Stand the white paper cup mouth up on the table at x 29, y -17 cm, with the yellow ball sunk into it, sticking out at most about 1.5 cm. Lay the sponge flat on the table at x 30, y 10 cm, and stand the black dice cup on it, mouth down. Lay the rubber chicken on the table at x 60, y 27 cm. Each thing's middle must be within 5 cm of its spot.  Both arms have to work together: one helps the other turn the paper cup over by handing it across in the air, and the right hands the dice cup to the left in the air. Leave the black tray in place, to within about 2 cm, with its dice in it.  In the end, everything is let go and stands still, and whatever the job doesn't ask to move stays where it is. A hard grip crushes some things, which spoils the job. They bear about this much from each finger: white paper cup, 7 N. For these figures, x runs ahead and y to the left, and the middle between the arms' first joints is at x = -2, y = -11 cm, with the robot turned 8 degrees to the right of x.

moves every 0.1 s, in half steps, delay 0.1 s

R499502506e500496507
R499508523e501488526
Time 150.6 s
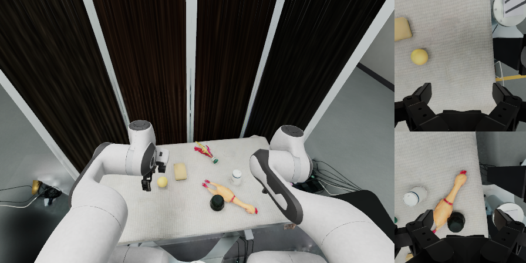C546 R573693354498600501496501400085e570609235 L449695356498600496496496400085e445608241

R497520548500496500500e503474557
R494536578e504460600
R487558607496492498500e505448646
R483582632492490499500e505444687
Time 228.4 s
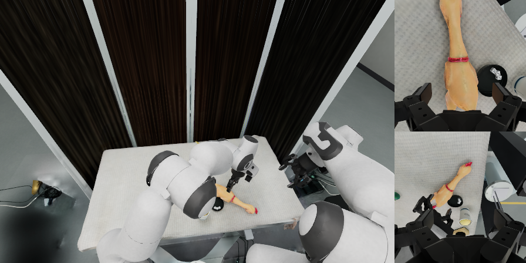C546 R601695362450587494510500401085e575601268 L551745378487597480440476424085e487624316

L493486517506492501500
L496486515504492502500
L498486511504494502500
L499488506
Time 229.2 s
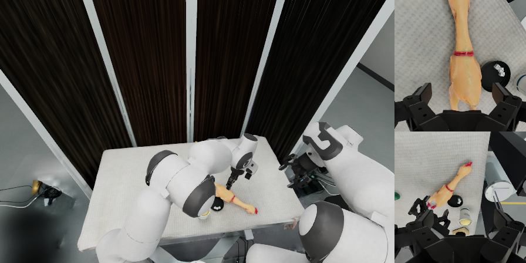C546 R601695362450587494510500401085e575601268 L550744381487597482443478421085e486624316

L495496493
L494496495
L495496496
L495496496
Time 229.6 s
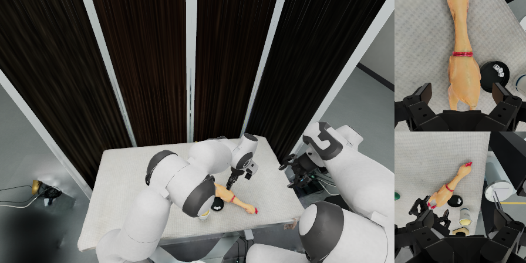C546 R601695362450587494510500401085e575601268 L550744381486597482443477421085e486624316

L498498497
hold
hold
hold
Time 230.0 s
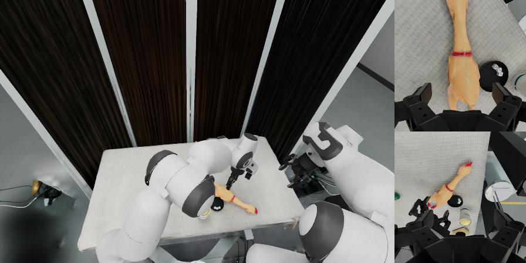C546 R601695362450587494510500401085e575601268 L550743380486597482443477421085e486624316

hold
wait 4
L495518496502494499500
L490538490500488500500
L489558488502488499500
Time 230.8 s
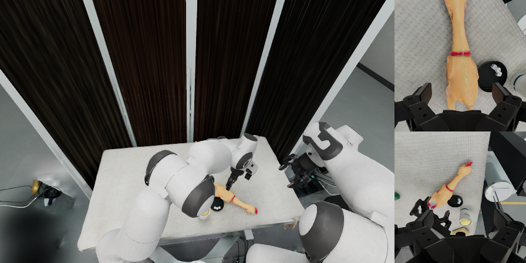C546 R601695362450587494510500401085e575601268 L549744380486597481443477421085e485624316

L491572487500490497500
L495576489500494497500
L500578493
L505574497
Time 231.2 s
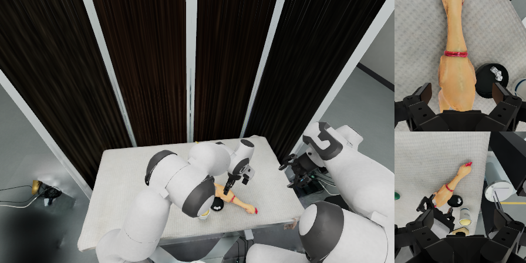C546 R601695362450587494511500401085e575601268 L546752377486597481446477419085e486624316

L507568500
L510564500
L510560500
L511548502
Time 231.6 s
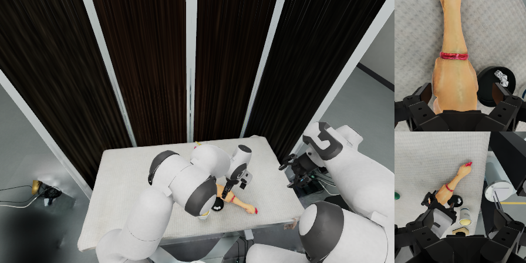C546 R601695362450587494511500401085e575601268 L545759375486597481446476419085e487627318

L512538504
L513526505
L515520507
L515518507499496496460
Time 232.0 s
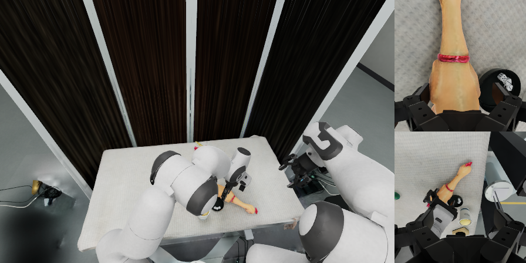C546 R601695362450587494511500401085e575601268 L545763375485597481446476419085e488628319

L515518507499496496460
L515518507499496496460
L512516506499496496460
L510514503499496498470
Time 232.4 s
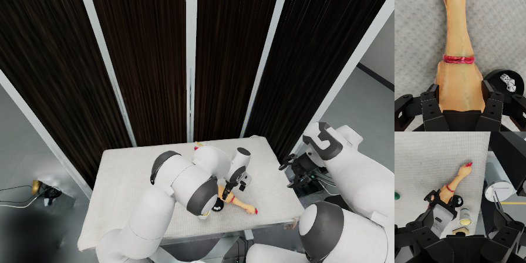C546 R601695362450587494511500401085e575601268 L546763375487597482446477419044e488628319

L508512504499498498481
L508512504499498498481
L507510503500498500481
L507488503
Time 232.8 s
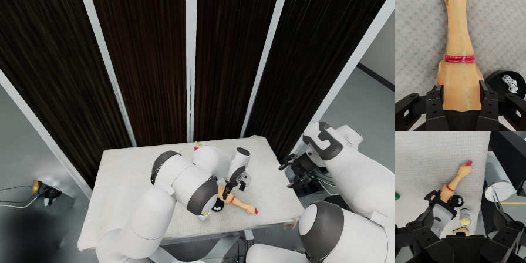C546 R601695362450587494511500401085e575601268 L546764375487597481447477418044e489629319

L507466503
L507430503
L507398503
L500370500
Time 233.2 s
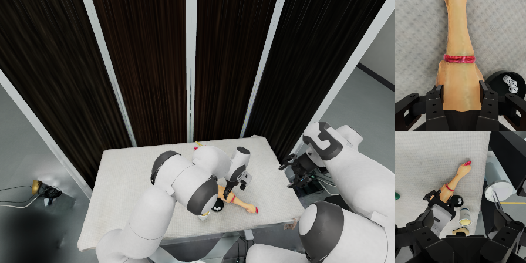C546 R601695362450587494511500401085e575601268 L547762376488597481447478418044e488628319

L493350493
L487376489
L482412486
L481450484
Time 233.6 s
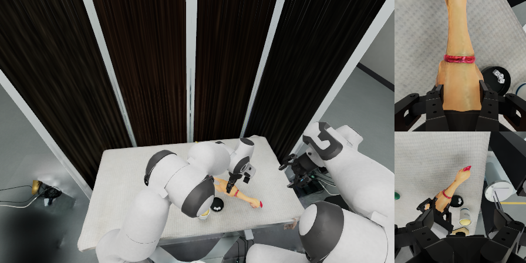C546 R601695362450587494511500401085e575601268 L549747378489598481447479418044e485623316

L478474483
L478484483
L480484485
L484480487
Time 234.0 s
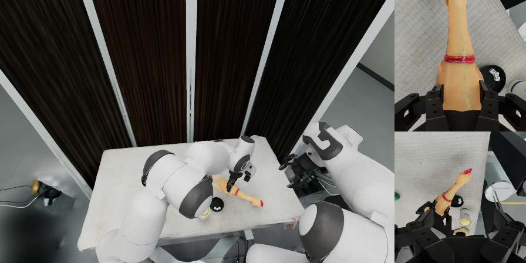C546 R601695362450587494511500401085e575601268 L548745377489598481447478418044e484622315

L487480492
L489480495
L490486500
L492494503
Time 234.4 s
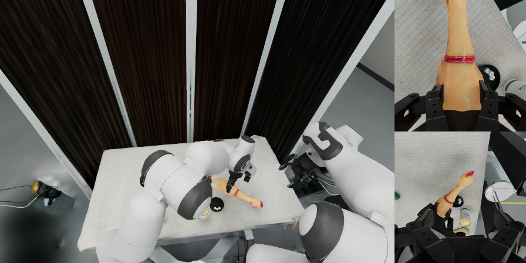C546 R601695362450587494511500401085e575601268 L547743375488597480448477418044e483620313

L495502503
L498506504
L501508504
L503506505
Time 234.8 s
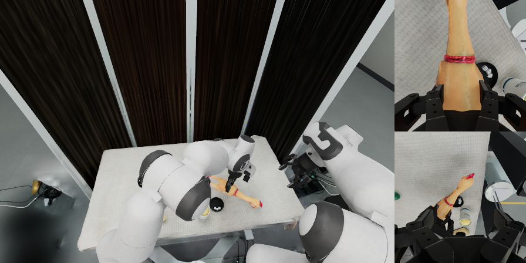C546 R601695362450587494510500401085e575601268 L546742375488597481447477418044e482619312

L505506504
L505506504
L505506504
L503506505
L505506507
L498506514e501506509
L473506538499492498490e493506517
L437506574499482498490e479508532
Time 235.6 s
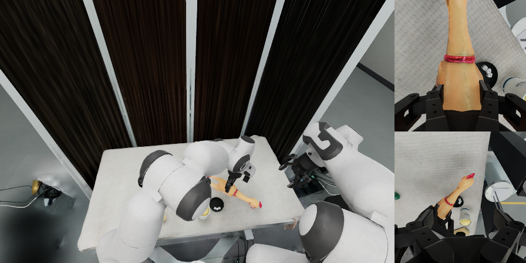C546 R601695362450587494511500401085e575601268 L546742375487597481448477418044e482620313

L390508615500470497490e460510548
L340510648500458497490e441510562
L292512667500448497490e423512572
L343508624499462496490e439512556
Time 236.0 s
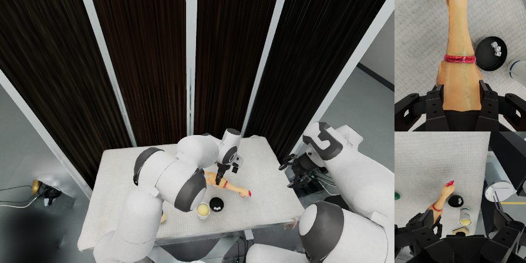C546 R601695362450587494511500401085e575601268 L529743390489597480461477411044e477620318

L319510618499458496490e429512555
L293512612499454496490e418514553
L242516614499446496490e399516554
L298512584499458496490e417514542
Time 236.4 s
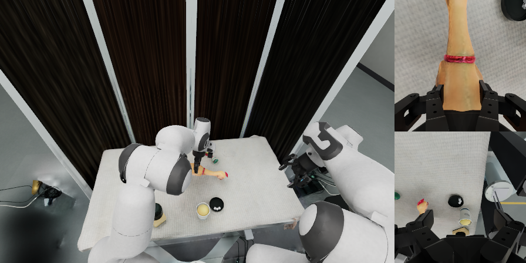C546 R601695362450587494511500401085e575601268 L497745408494597477484477404044e466621326

L265514576502452496490e405514538
L248514556502450496490e396514530
L216514539502444496490e381516523
L288510525502460496490e408512516
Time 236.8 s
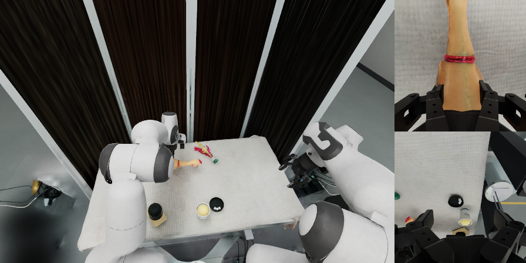C546 R601695362450587494511500401085e575601268 L458747419501597477511477403044e451623331

L280512508502458496490e404514509
L290512494502460496490e408514501
L290512480502460496490e407514497
L297512472502460496490e408514491
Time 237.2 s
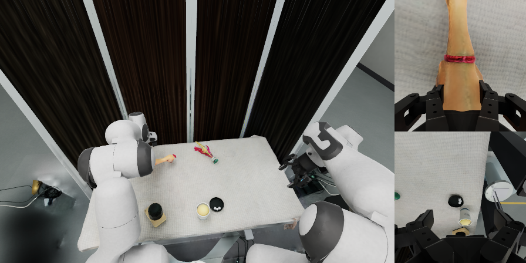C546 R601695362450587494511500401085e575601268 L421749419506597477535477409044e436625332

L330510471502468496490e421512489
L388506481503478498490e445508492
L452502497503492498490e472506495
L497500510
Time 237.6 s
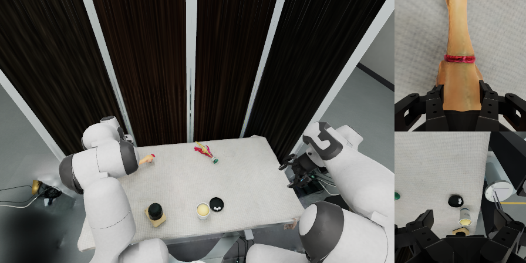C546 R601695362450587494511500401085e575601268 L393750412510597479551476417044e425626331

L517498517505504497490
L517498517503504498490
L509498513
L503498510
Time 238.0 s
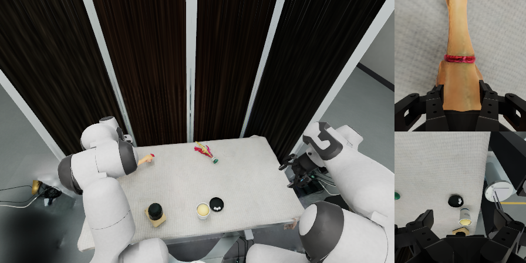C546 R601695362450587494511500401085e575601268 L394750413511597479551477417044e425626331

L500500507
L499500506
L500502503
hold
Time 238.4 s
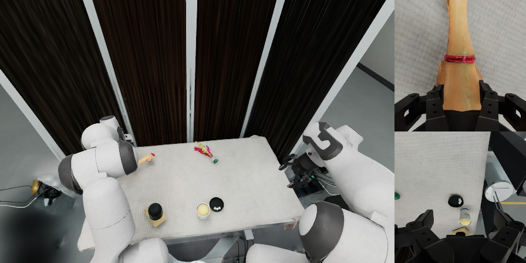C546 R601695362450587494511500401085e575601268 L394750414511597480551477417044e425626331

hold
hold
hold
hold
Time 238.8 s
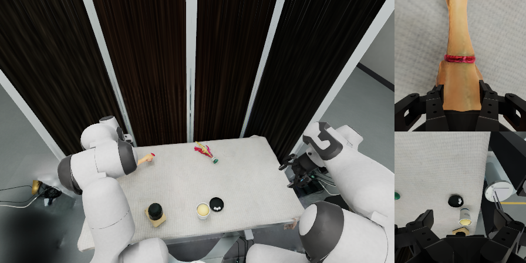C546 R601695362450587494511500401085e575601268 L394750414511597480551477417044e424626331

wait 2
L500518500
L500536500
L499552498
L499564498
L500558497
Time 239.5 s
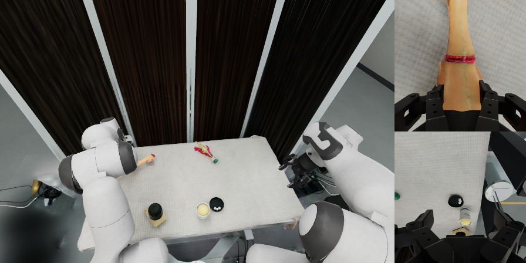C546 R601695362450587494511500401085e575601268 L394754414511597481551477417044e424628332

L499548498
L500534500
L498526501
L498516501
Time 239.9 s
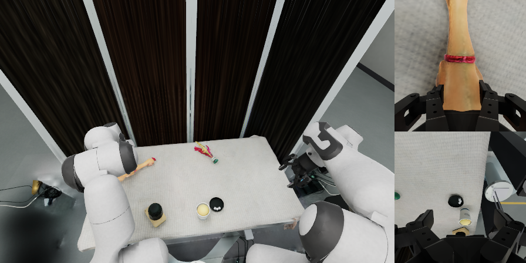C546 R601695362450587494511500401085e575601268 L394762413511597480551477417044e423631335

L498510501
L498506501
L498504501
L498504501502502499540
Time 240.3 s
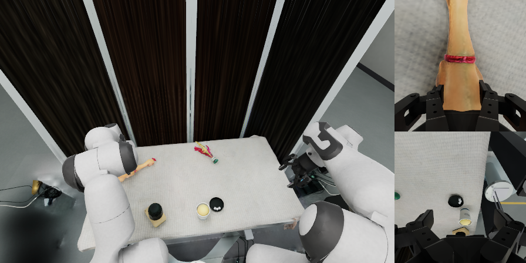C546 R601695362450587494511500401085e575601268 L394763414511597480551477417044e422632336

L498504501502502499540
L498504501502502499540
L500502500500500497533
L500502500499500498521
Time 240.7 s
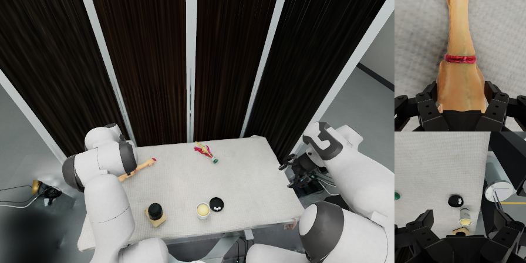C546 R601695362450587494511500401085e575601268 L394764414511597480550477416070e422632336

L501500502499500498510
L503472500
L503444500
L503406498
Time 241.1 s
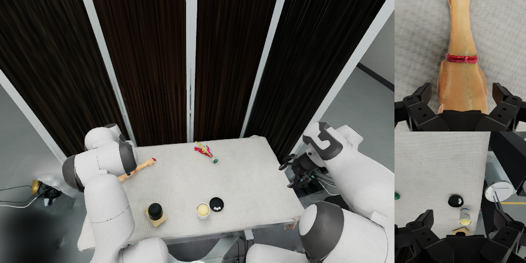C546 R601695362450587494511500401085e575601268 L394764414511598481550478416085e422632335

L504376492
L505354487
L507344483
L509356479
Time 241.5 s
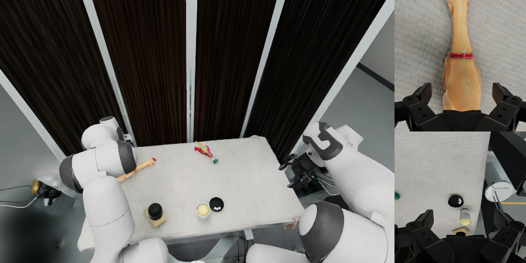C546 R601695362450587494511500401085e575601268 L393750416511598481550478416085e424628332

L509374479
L509418479
L508454480
L508482480
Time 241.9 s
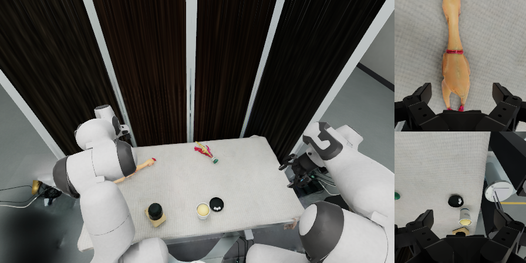C546 R601695362450587494511500401085e575601268 L393733416511598482549479416085e426621326

L508496480
L508496480
L507496483
L506496484
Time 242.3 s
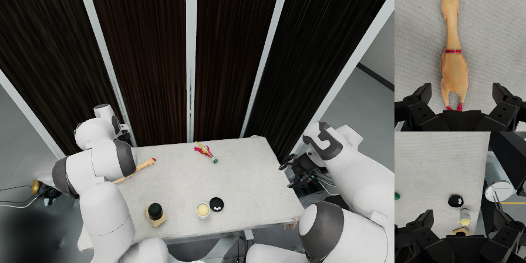C546 R601695362450587494511500401085e575601268 L393732416512598481549478416085e426621325

L505496487
L503494490
L503492493
L502492496
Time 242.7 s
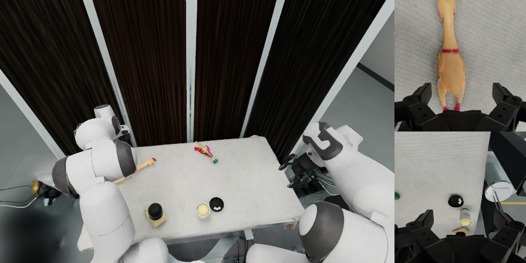C546 R601695362450587494511500401085e575601268 L394733414512597480549476416085e426621325

L502492496
L500494497
hold
hold
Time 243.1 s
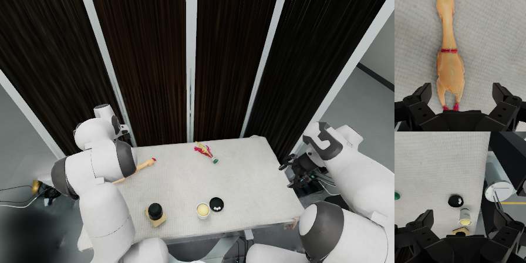C546 R601695362450587494511500401085e575601268 L394731414512597480549477416085e427620324

hold
L500504503
L500504503
L500504503
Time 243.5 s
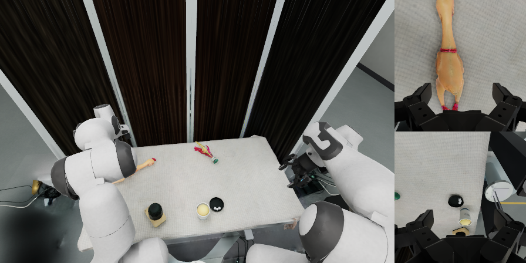C546 R601695362450587494511500401085e575601268 L394731413512597480550477416085e427620324

L500504503
L500504503
L498502504
L498502504
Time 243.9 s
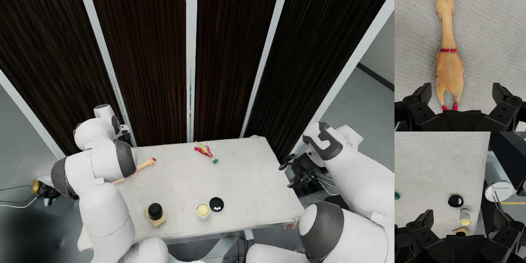C546 R601695362450587494511500401085e575601268 L394731413512597480550477417085e427620324

L498502504
L500502503
L501502504
L501502504
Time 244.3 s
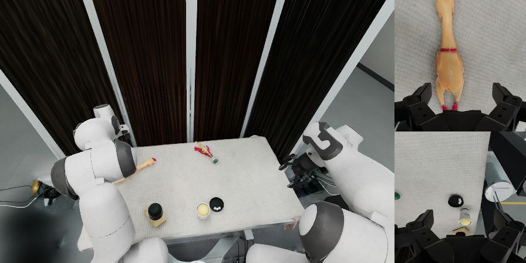C546 R601695362450587494511500401085e575601268 L394731413512597480550477417085e427620324

L501502504
L501502504
L498502504
L498502504
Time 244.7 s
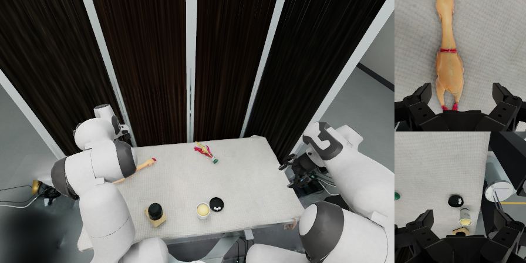C546 R601695362450587494511500401085e575601268 L394731413512597480550477417085e427620324

L498502504
done
